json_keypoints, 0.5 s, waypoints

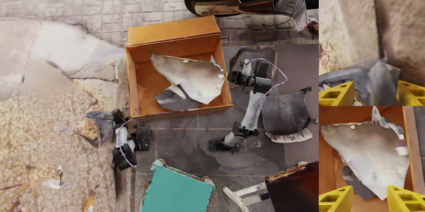R 381 -294 340, 45 51 -74, 0 -83 -56, 36. L 210 419 8, 43 30 -85, -38 -80 -47, 44. Camera 13 11 1443, 18 8 -98, 1 -100 -8
{"right": {"points": [327.3, -354.3, 428.7, 381.1, -270.4, 356.2, 381.3, -317.0, 324.3]}, "left": {"points": [158.3, 382.9, 109.8, 197.4, 393.5, -7.6, 221.9, 444.5, 22.7]}}

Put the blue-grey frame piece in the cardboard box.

{"right": {"points": [327.3, -354.3, 428.5, 381.1, -270.5, 355.9, 381.2, -316.8, 324.3]}, "left": {"points": [158.6, 384.2, 110.1, 206.7, 412.3, 3.4, 214.4, 428.1, 12.9]}}
